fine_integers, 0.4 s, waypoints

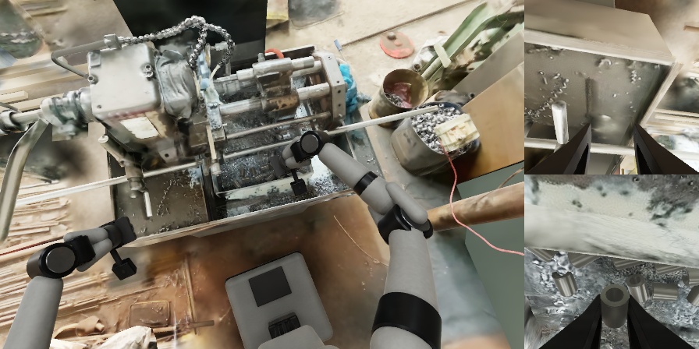R 499 -194 90, 15 0 -99, -3 100 0, 19. L 451 314 214, 28 2 -96, -5 100 0, 34. Camera 256 -22 986, 26 -10 -96, -35 -94 0
49948,-19410,8989,-396,29925,37,1912,45080,31374,21350,-748,28550,137,3372

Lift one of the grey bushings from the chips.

47119,-4499,14512,598,29528,2,0,45074,31351,21357,-750,28555,135,3426
